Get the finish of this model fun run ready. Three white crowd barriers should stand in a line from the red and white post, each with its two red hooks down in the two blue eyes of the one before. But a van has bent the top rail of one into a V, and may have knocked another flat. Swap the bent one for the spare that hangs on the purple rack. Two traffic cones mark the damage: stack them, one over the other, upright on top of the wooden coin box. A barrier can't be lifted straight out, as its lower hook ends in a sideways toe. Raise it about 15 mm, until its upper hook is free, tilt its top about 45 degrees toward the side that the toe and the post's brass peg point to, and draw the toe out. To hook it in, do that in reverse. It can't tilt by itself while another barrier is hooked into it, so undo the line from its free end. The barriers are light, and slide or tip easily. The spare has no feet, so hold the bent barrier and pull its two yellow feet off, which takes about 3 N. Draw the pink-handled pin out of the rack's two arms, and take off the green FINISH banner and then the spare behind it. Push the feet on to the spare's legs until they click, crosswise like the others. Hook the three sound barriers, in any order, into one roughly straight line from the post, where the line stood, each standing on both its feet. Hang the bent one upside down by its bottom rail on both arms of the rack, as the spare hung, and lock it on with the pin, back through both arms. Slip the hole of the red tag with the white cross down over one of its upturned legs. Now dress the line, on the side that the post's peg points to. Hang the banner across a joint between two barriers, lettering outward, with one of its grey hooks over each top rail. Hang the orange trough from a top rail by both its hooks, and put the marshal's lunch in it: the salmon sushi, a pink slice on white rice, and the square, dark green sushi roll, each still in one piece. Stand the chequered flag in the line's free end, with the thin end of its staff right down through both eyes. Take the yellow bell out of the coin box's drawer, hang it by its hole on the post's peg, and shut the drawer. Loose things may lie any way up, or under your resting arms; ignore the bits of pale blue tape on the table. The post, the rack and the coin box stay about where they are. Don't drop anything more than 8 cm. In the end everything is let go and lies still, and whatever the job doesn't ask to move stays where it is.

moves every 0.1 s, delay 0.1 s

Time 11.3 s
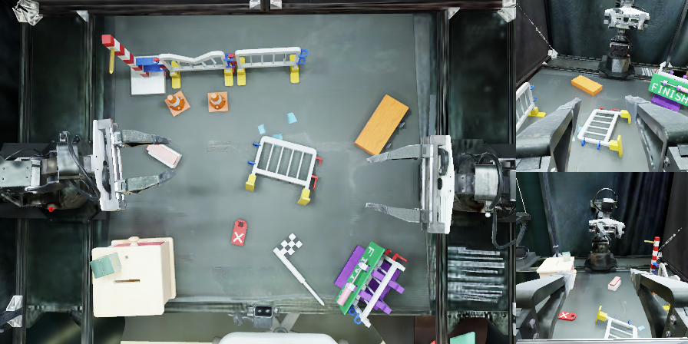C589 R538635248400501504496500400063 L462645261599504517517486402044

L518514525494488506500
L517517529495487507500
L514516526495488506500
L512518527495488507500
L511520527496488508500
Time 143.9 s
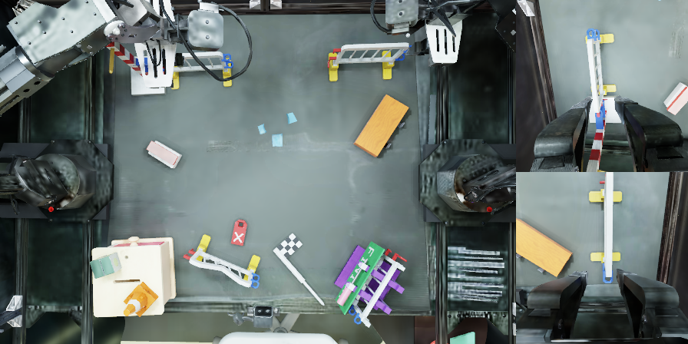C589 R570677317484599502503502400031 L465653309520596518503517402021

R504499509500500505500 L499502499
R504499508499500505500 L499502499
R503498506500500504500 L500502499
R501497504 L499502499
R499497502 L499503499
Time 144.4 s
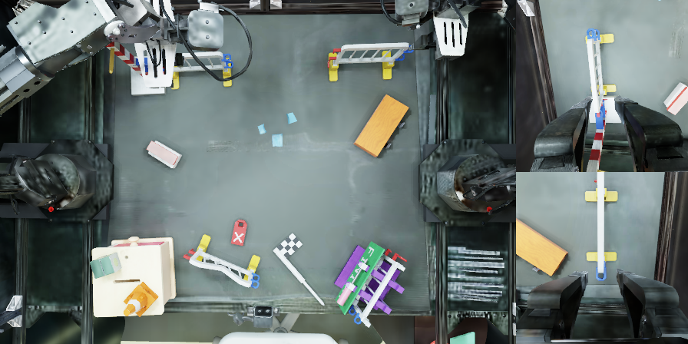C589 R571677319480598500504501400031 L465653309520596518503517402021

R499498500 L499502499
R499498499 L499502499
R499498498 L500502499
R499498498 L499502498
R499498498 L500502499
R499497498 L499502499
R500498498 L499502499
R500497498 L499502499
R499498498 L499502499
R499497498 L499502499
R499497498 L499503499
R500498498 L499502499
R500498498 L499502499
R500497498 L499502499
R499497498 L499502499
R499498498
R499497498
R499498498
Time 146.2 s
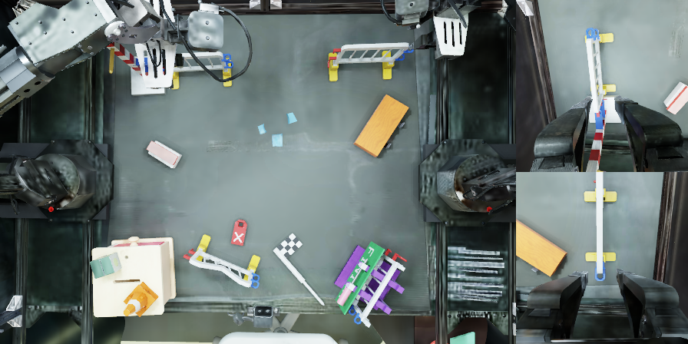C589 R571677320480598501504502400031 L464654309520596517503517402021

R499497498
R500498498
R500497498
R499497498
R499498498
R499497498
R500497498
R500498498
R499497498
R497509496499500501500
R495521494498500501500
R493526493
R492525494
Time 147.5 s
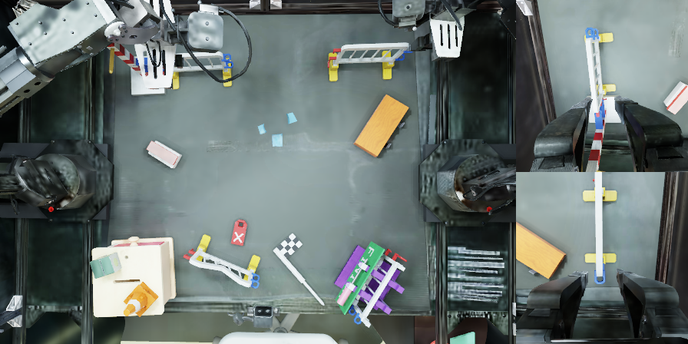C589 R571681319480598501503501400031 L464654309520597517503517402021

R493520495
R494516496
R496510496
R498505495
R498501497500499501468
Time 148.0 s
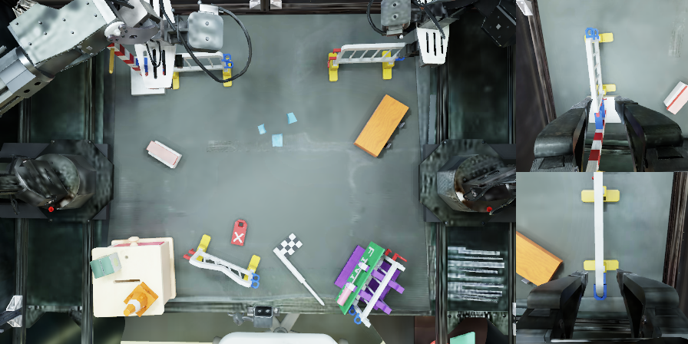C589 R569688319480598500503501400031 L464654309520597517503517402021

R498498499500499501468
R499483499501499501482
R500468499501500501493
R500465500502500502493
R508467493502500500493
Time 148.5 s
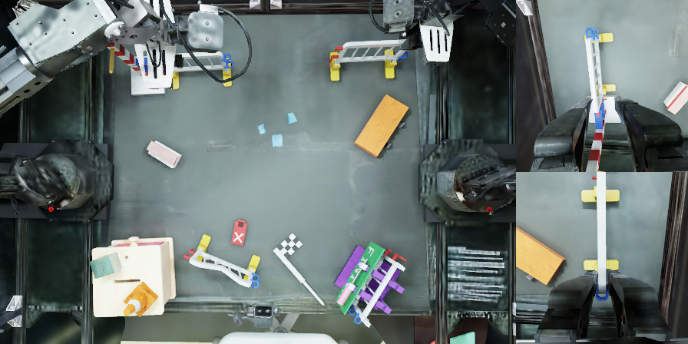C589 R569683319480598500504501400008 L464654309520597517503517402021

R517468487502500498493
R522468483502500497493
R526472479501502496493
R528477476501502495493
R530482472499502494493
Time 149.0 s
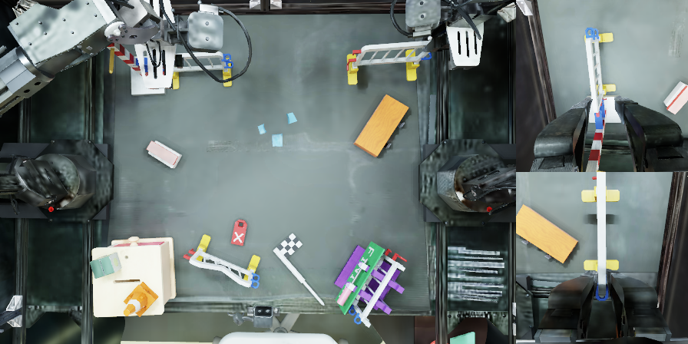C589 R577671312486599502505502400008 L464654309520597517503517402021

R522490478499502496493
R523490478499502495493
R525488475499503494493
R529485472499504494493
R521491479499503496493
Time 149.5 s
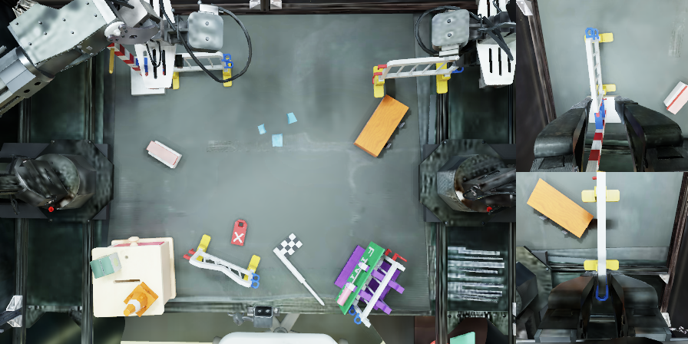C589 R588665303495600503503503400008 L464654309520597517503517402021

R520493478499503493493
R523494472499504490493
R523495470499503489493
R518500474501503485493
R514506478503503482493
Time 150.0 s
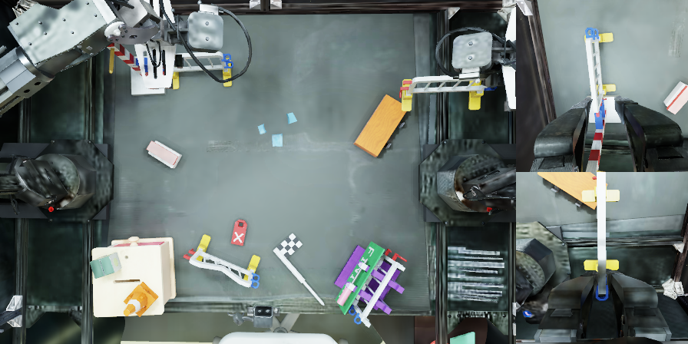C589 R599660293509600504497504400008 L464654309520597517503517402021

R505511486505501480493
R500515494507500479493
R495514500511498481493
R493511503514497483493
R489507505517496486493
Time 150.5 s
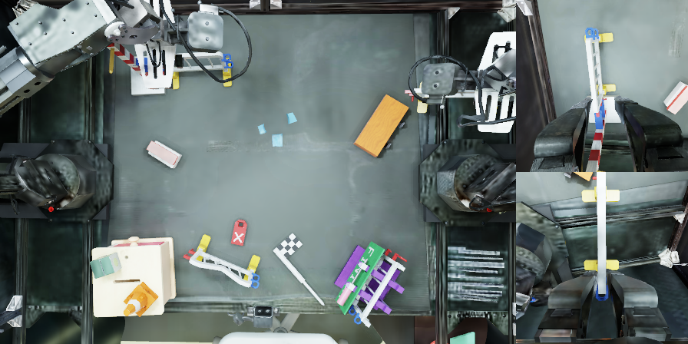C589 R600664290536592516496519402008 L464654309520597517503517402021

R487506505519495488493
R484504505520493491493
R483502505520492493493
R480500504520492496493
R479500504521491498493
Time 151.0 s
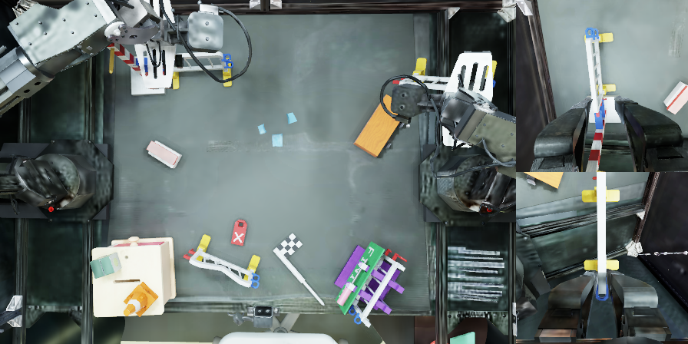C589 R593664293544578545506548412008 L464654309520597517503517402021

R477499502520490500493
R475497500520489502493
R473496497519489504493
R472496496518488506493
R469497495517488507493
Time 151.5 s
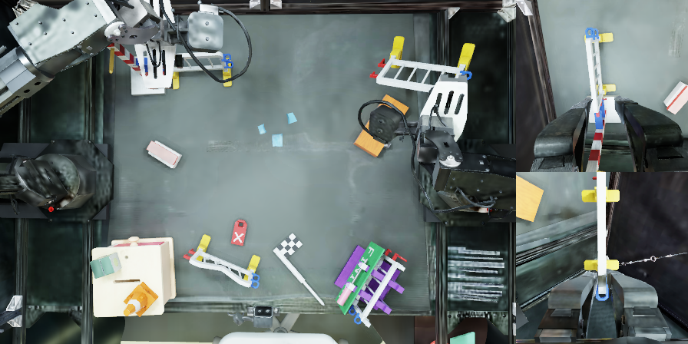C589 R580661293531562572513572432008 L464654309520597517503517402021

R466497495517487508493
R463499496516488509493
R461499499516488509493
R472500500511492506493
R472502504509494505493
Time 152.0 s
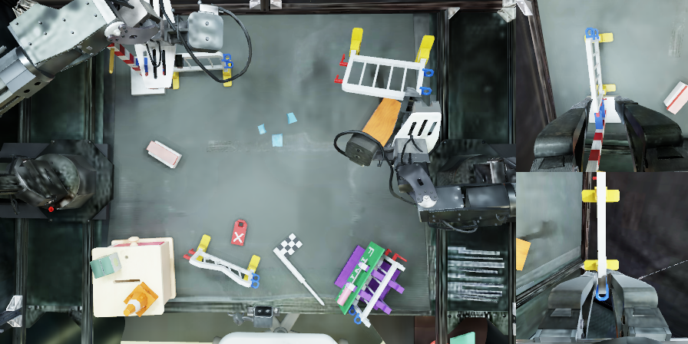C589 R563659291509547588511587453008 L464654309520597517503517402021

R467502507509495507493
R461502509509494508493
R472499507507496506493
R473504509505496505493
R470509512505496505493
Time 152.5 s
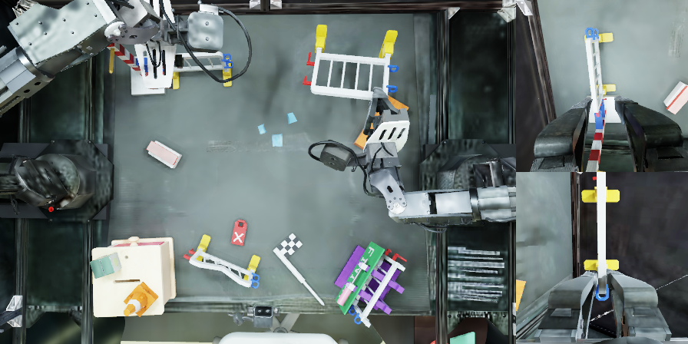C589 R549660292498537593507593463008 L464654309520597517503517402021

R464512513505495506493
R476507510504497504493
R476510510503497504493
R473514511502496504493
R469519513502495504493
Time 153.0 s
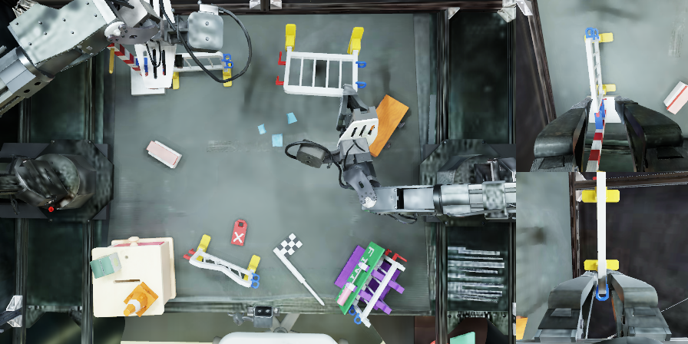C589 R536666295489533594504595468008 L464654309520597517503517402021

R479511511502497503493
R479513510501497503493
R478516510500496503493
R478519510500496503493
R482516509500497502493
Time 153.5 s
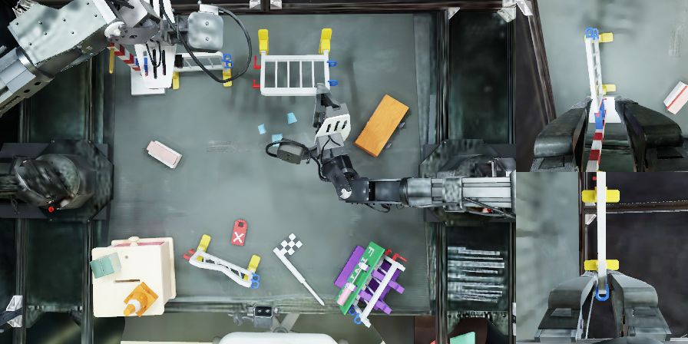C589 R525676298481532593504595468008 L464654309520597517503517402021

R485511508500497502493
R489509507500498502493
R492507507
R494505507500500502493
R495503506
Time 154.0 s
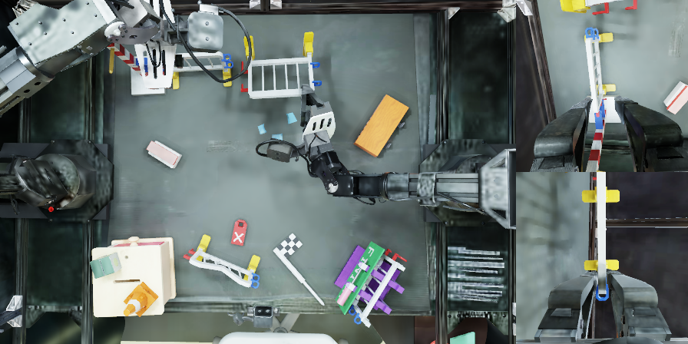C589 R519683300477533591505594467008 L464654309520597517503517402021

R496501506500500503493
R497501506
R497500506501499502493
R499498506
R500496504
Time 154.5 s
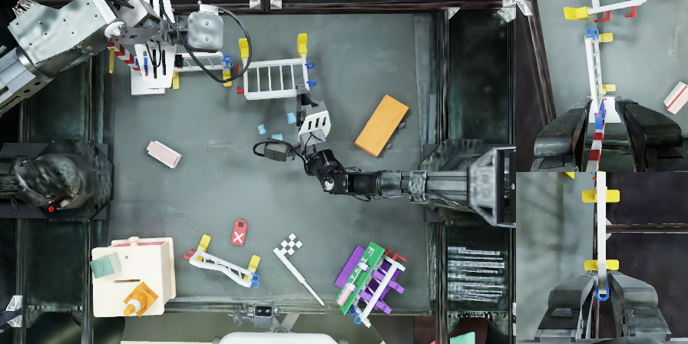C589 R516686300474534591505594467008 L464654309520597517503517402021

R502496503
R503496502
R503496502
R503496502
R503496503
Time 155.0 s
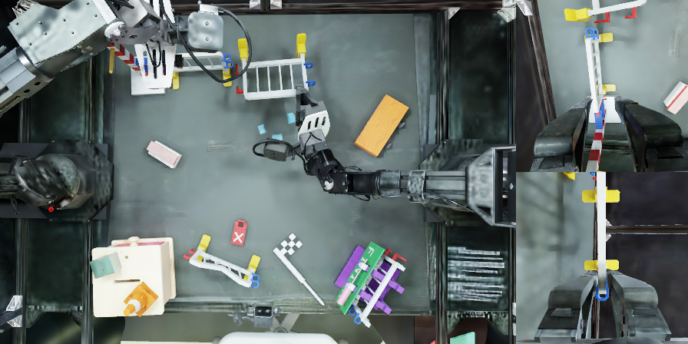C589 R516686300474533591505594467008 L464654309520597517503517402021

R503496503
R502496502
R502496502
R503496503
R503497502
R502497502
R502497502
R503497502
R503497502
R502497502
R502497502
R502497501
R502497501
R503497502
R502497502
R502497502
R502497502
R502497502
R502497502
R502498501
R502499500
R502499500
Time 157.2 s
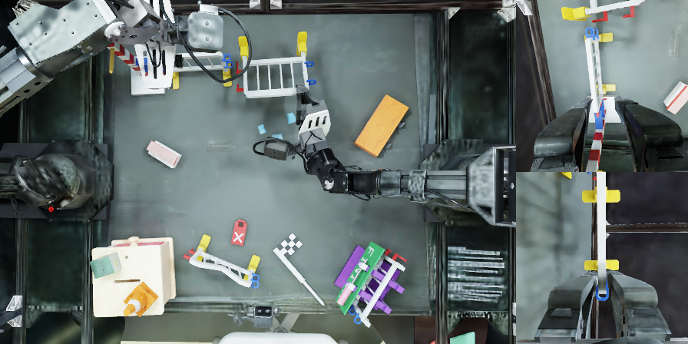C589 R516685301474533591504594467008 L464654309520597517503517401021

R501498500
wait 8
R496501502
R491501503500501501493
R491501503
R490502502
R489504502
R490503502
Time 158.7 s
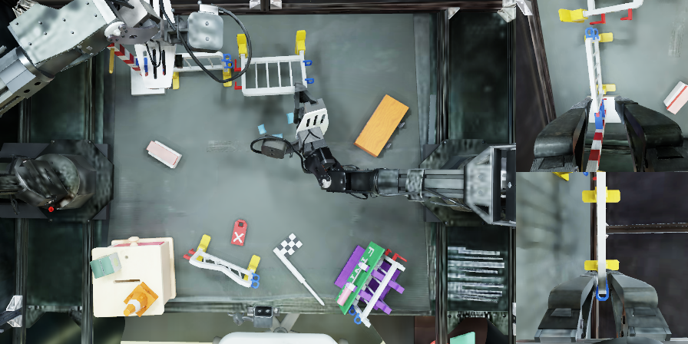C589 R515685302475532591502594467008 L464654309520597517503517401021

R490503502
R488503501
R489503501
R492503501
R495502501
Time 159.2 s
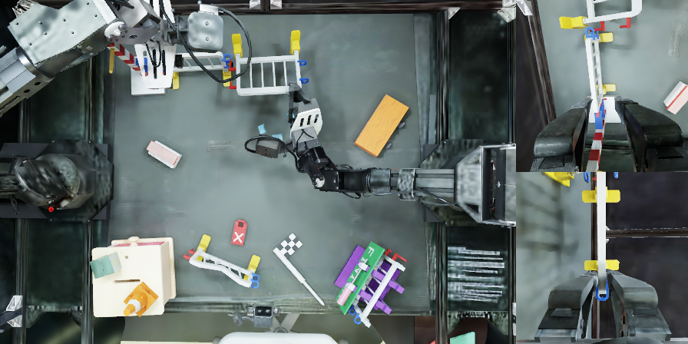C589 R512686302475532591502594467008 L464654309520597517503517402021

R496502500
R498503498
R497502499
R497503499
R497502499
R497503499
R497503499
R497503498
R497503499
R497502499
R497502498
R497503499
R497502499
R497502499
R497502498
R497503498
R497503498
R497502499
R497502499
R497502499
R497502499
R497502499
R497502499
R497502499
R497501499
R497501499
R497501499
R497501499
R498500500
R497500500
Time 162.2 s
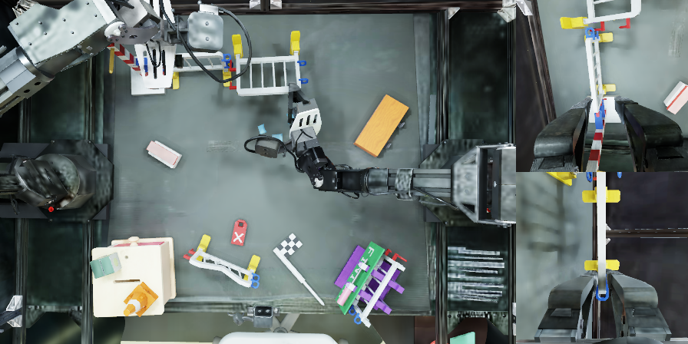C589 R512687302475532591503594467008 L464654309520597517503517402021

R498499500
R497498499
R497499499
R495498499
R492498497
R493498497
R495499498
R496499498
R499500498
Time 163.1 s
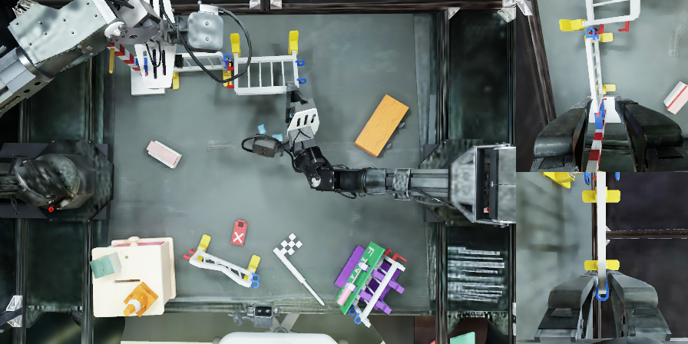C589 R511686302476532591502594467008 L464654309520597517503517402021

R502501499
R502501499
R502501499
hold
hold
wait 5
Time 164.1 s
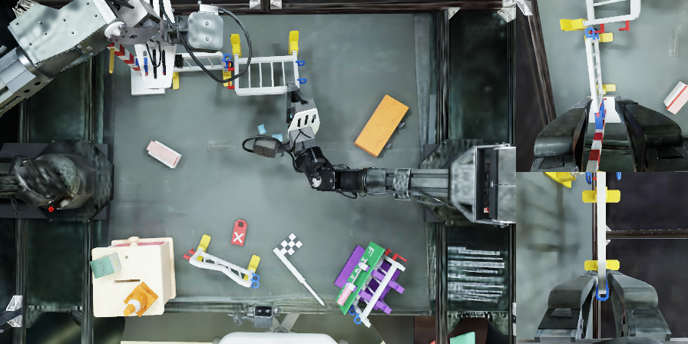C589 R511687302476532591502594467008 L464654309520597517503517402021

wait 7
R501504500
R501508500500500499493
R501508500
R501510500
R501513499
R501514498
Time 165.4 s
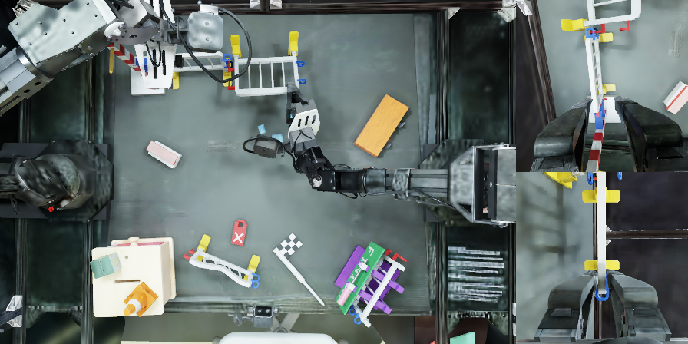C589 R511688302475532591502594467008 L464654309520597517503517402021

R500513497
R501511498
R501508500
R501504502
R501502503
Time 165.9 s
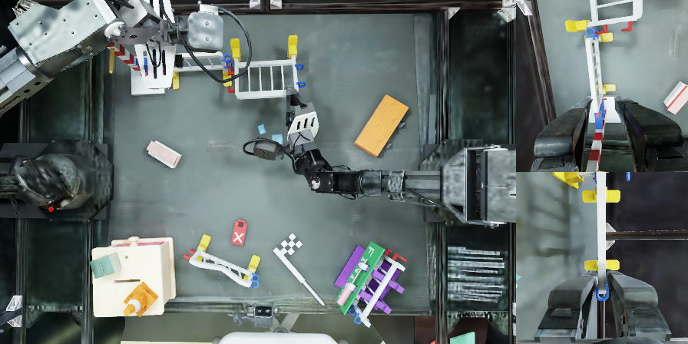C589 R511690301475532591502594467008 L464654309520597517503517402021

R501503503
R501503503
R501503502
R501503503
R501503503
R501502503
R501503503
R501502502
R501503503
R501503503
R501503503
R501503503
R501502503
R501502501
R501502501
R501502501
R501502501
R501502501
hold
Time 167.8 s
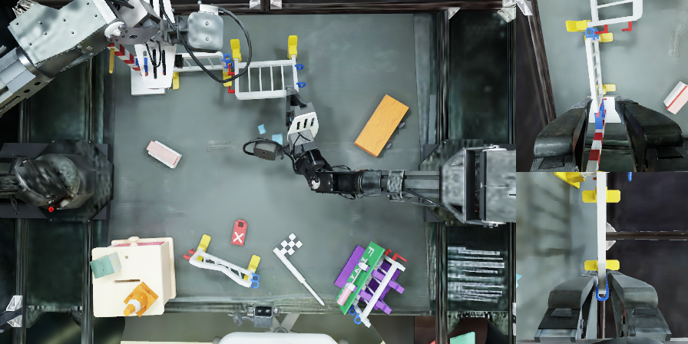C589 R511691301475532591503594467008 L464654309520597517503517402021

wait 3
R499495503495500502493
R497489506490501503493
R497487507487501503493
R497486505486501502493
R497486505486501503493
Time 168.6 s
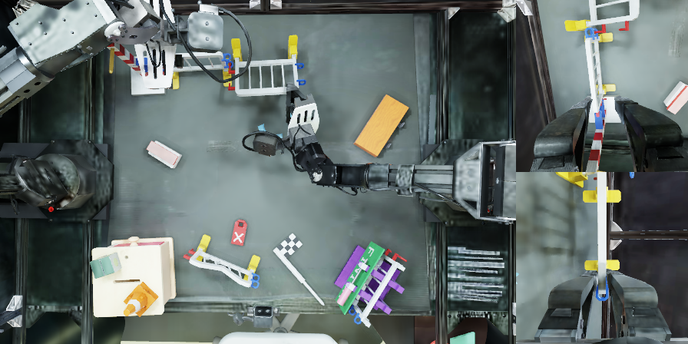C589 R511690303476543587504590457008 L464654309520597517503517402021

R497487504486500503493
R497488505486500503493
R496487506486500503493
R496487506486501503493
R496487506485501503493
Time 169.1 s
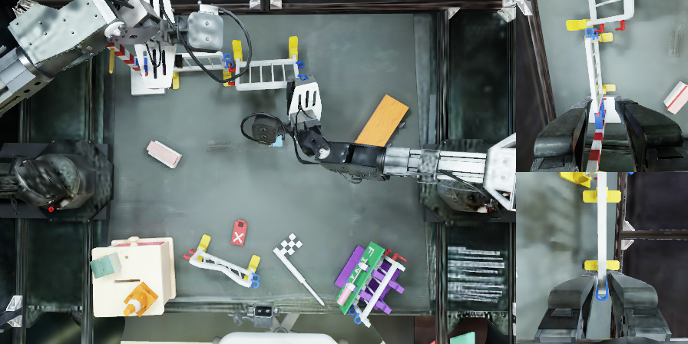C589 R512688305476560577505579439008 L464654309520597517503517402021

R495488506485501503493
R495488507485501504493
R495488507486501504493
R494487507486501504493
R494489507485501503493
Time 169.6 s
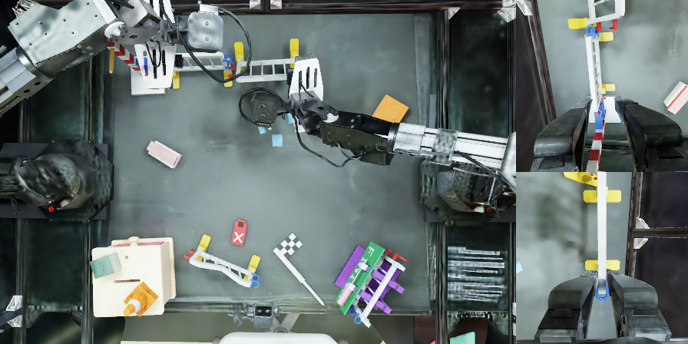C589 R512687308478575562505565424008 L464654309520597517503517402021

R494491508484501503493
R495492509482501503493
R494491510481501503493
R494492512481502503493
R493491512481502503493
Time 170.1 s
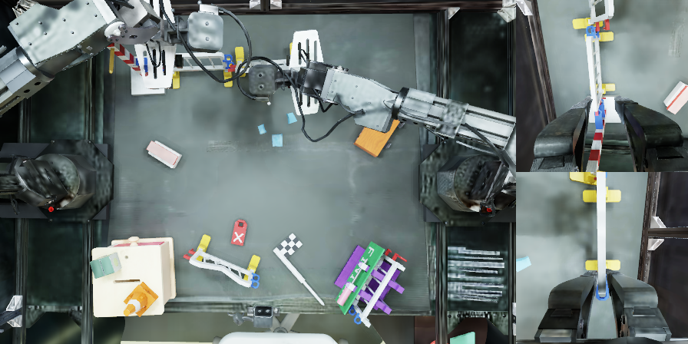C589 R512685311479589541506543410008 L464654309520597517503517402021

R493490512481502503493
R494490513482502503493
R494492509488501503493
R494492509490501503493
R493493508489500503493
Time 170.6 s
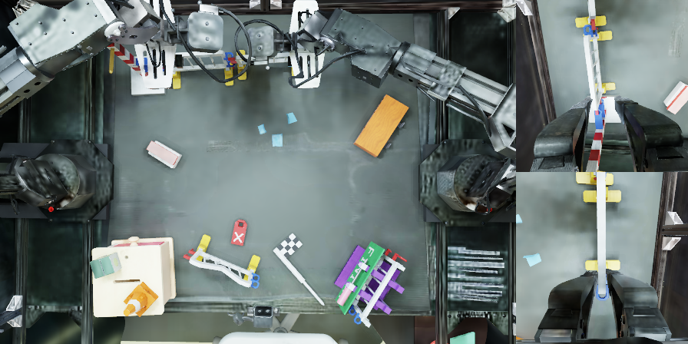C589 R512685315481596518505520402008 L464654309520597517503517402021

R494493507491501503493
R494492509492501503493
R494494508491500503493
R494495507492500503493
R495495505496500503493
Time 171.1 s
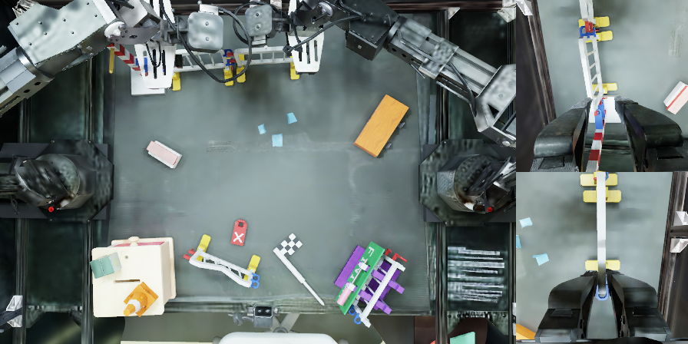C589 R512684318480598504505505400008 L464654309520597517503517402021

R495496502498500502493
R495497499
R496498498
R496498498
R496497498
R496497498
R496497498
R496497498
R496497498
R496497498
R496497498
R496498498
R496497498
R496498498
R496497498
R496497498
R497497498
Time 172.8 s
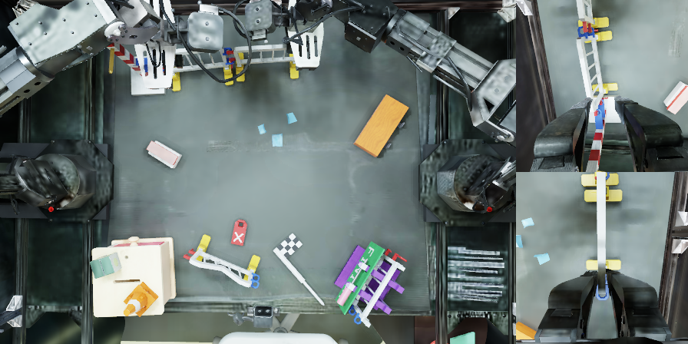C589 R512684318480598502505503400008 L464654309520597517503517402021

R497497498
R498496499
R497496498
R498497498
R498496498
R498496499
R498497499
R498497498
R498496498
R498497499
R498497499
R498496501499500501493
R498497504
R499497507498500501493
R498496508
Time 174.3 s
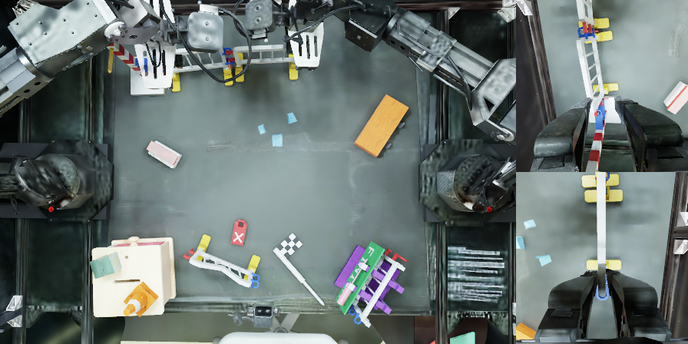C589 R511685318480598500504501400008 L464654309520597517503517402021

R498497506
R498497505
R499499503
R499499501500500500493
hold
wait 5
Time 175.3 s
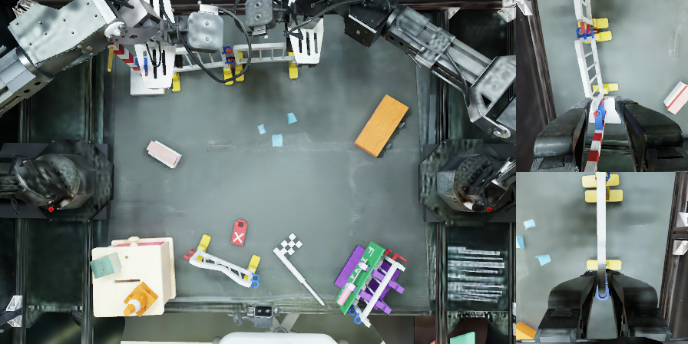C589 R511684319480598499505500400008 L464654309520597517503517402021

hold
hold
R499499503
R499498505
R499498507
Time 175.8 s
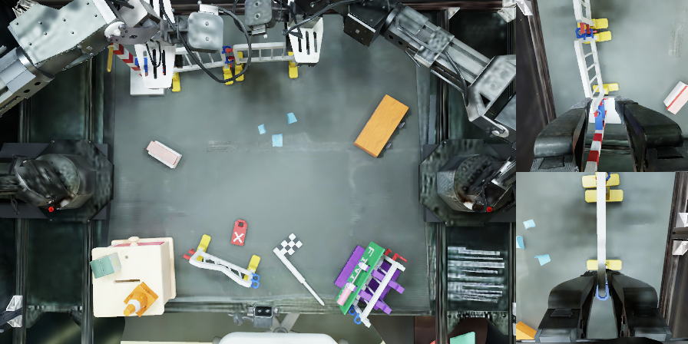C589 R511684319480598499505500400008 L464654309520597517503517402021

R499497506
R499498503
R500500499
R500500497
R501500498
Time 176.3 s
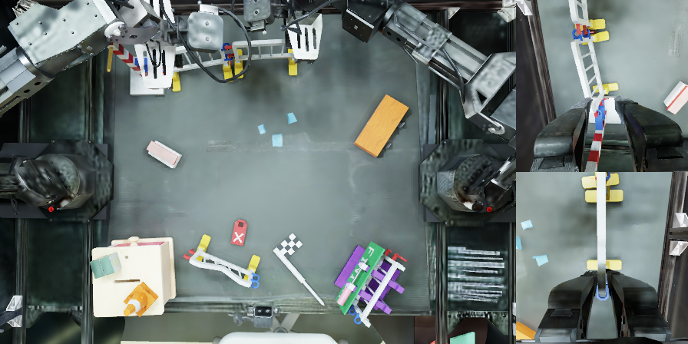C589 R511684320480598499505500400008 L464654309520597517503517402021

R501500497
R502500498
R502500497
R502500497
R502500497
R502500497
R502500497
R502500497
R502500497
R502500497
R502499497
R502499497
R502499498
R502499497
R502500497
R502499497
R503500497
R502499497
R502499497
R502499497
R502500497
R502500497
R502500497
R502499497
R502499500
R501499503
R500498505
R498498506
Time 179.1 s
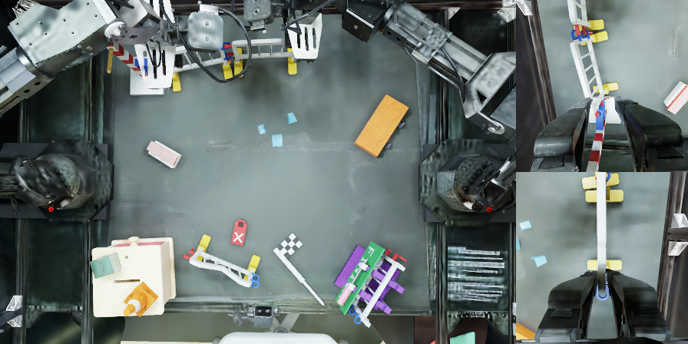C589 R511684321480598499505500400008 L464654309520597517503517402021

R499498505
R499498503
R500499500
R500499497
R499499498
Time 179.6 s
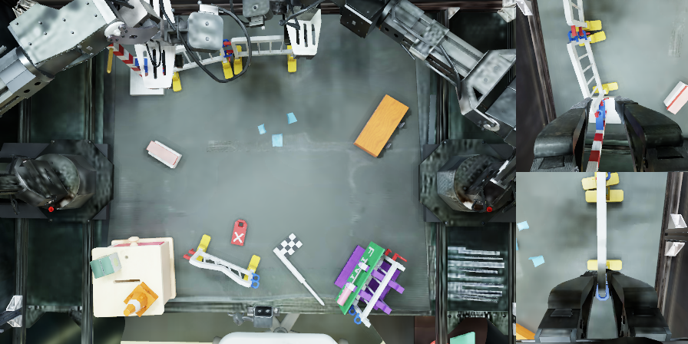C589 R510684322480598499504500400008 L464654309520597517503517402021

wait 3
R500501504
R500502509
R499504510
R498506509
R500510505499501500493
R502512502
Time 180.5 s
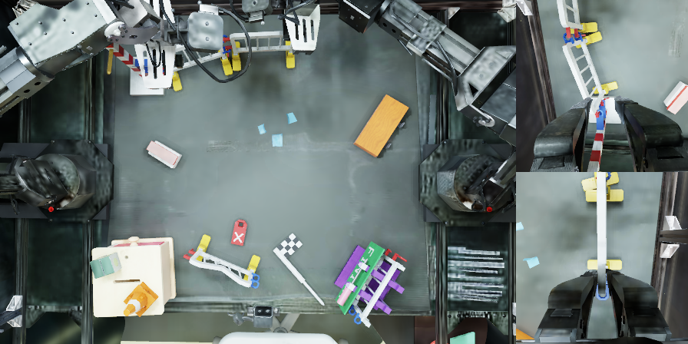C589 R510685325479598499504500400008 L464654309520597517503517402021

R503512499498500499493
R504514497
R504514497498500497493
R504512497498500497515
R503510497499500498515
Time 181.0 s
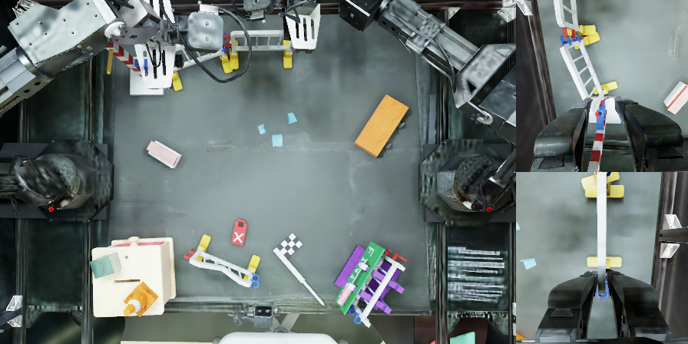C589 R510687326479598498504499400009 L464654309520597517503517402021

R503508497499500498511
R502506497
R503505497
R502505497
R502505497
R500502497500499499500
R498499498501499500500
R498499498
R498499498
R499501498
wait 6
